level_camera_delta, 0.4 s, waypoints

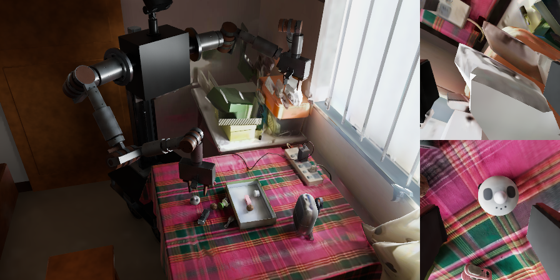R -52 1045 1150, 1 100 0, -95 1 31, 58. L 400 773 1608, 2 100 1, -69 0 72, 72. Camera 1117, 0 56 83, 100 0 0

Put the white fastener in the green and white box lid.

R486525500500486500501 L500500500
